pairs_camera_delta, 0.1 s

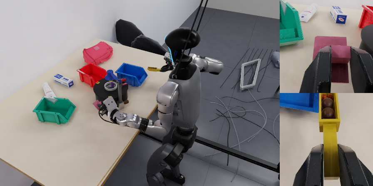R 137 -146 1438, -80 26 53, 25 -67 70, 12. L -201 54 1161, -74 -43 52, 67 -55 50, 16. Camera 881, 0 -77 -64

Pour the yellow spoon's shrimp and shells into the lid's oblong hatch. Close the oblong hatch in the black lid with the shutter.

R: position x=-31 y=+5 z=-20 rotation rx=-1.0 ry=-6.7 rz=-6.9 grip=-12 | L: position x=+26 y=-22 z=-33 rotation rx=+8.6 ry=+3.9 rz=+3.2 grip=-16
